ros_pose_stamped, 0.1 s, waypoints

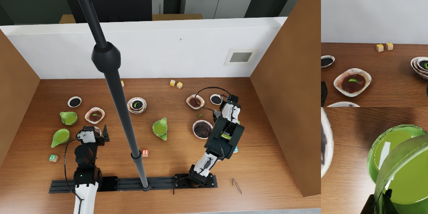R 267 -442 97, 3 -22 -98, 18 -96 22, 6. L 242 255 191, 100 3 -8, 3 -100 2, 101. Camera -175 -49 995, 55 -4 -83, -4 -100 2
right_pose: {position: {x: 0.2674, y: -0.4423, z: 0.0966}, orientation: {x: 0.990, y: 0.092, z: 0.005, w: 0.110}}
right_gripper: {position: 0.0058}
left_pose: {position: {x: 0.2423, y: 0.2552, z: 0.1912}, orientation: {x: -0.734, y: -0.019, z: -0.679, w: 0.002}}
left_gripper: {position: 0.1008}

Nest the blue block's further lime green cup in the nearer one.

right_pose: {position: {x: 0.2670, y: -0.4418, z: 0.0947}, orientation: {x: 0.990, y: 0.092, z: 0.005, w: 0.109}}
right_gripper: {position: 0.0000}
left_pose: {position: {x: 0.2423, y: 0.2552, z: 0.1915}, orientation: {x: -0.734, y: -0.019, z: -0.679, w: 0.002}}
